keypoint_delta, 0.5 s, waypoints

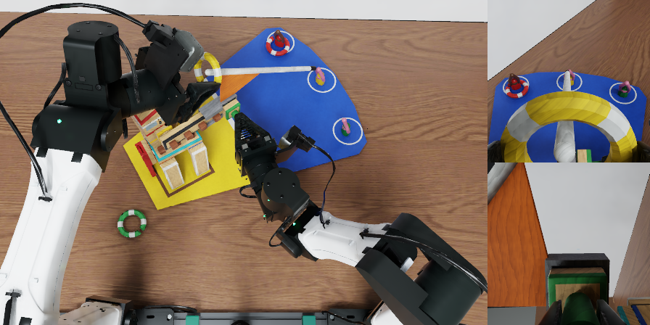R 15 698 349, -37 1 93, 1 100 0, 18. L -48 555 358, 73 41 54, 59 1 -81, 60. Camera 893, 3 93 36, 100 -3 0

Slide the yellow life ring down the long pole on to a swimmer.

R499498499502502501502493501 L513520510474504533521506467
